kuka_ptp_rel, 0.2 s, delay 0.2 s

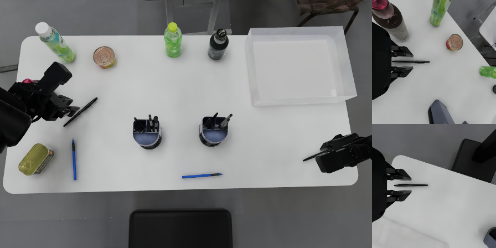R joints -26 -74 51 -88 18 -8 64, 365 -474 79, 0 0 -100, 94 33 0, 29. L joints -55 49 -68 -72 31 49 -40, 542 344 81, 22 -24 -95, -74 -67 -1, 29. Camera 302 6 847, 22 -4 -98, -4 -100 3

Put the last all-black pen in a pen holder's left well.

R: PTP_REL {A1 1.43, A2 1.82, A3 1.12, A4 -1.18, A5 1.57, A6 3.07, A7 -1.61}
R: GRIP(30.2)
L: PTP_REL {A1 -0.50, A2 -5.87, A3 -0.74, A4 8.10, A5 -1.63, A6 -2.65, A7 -0.26}
L: GRIP(30.0)
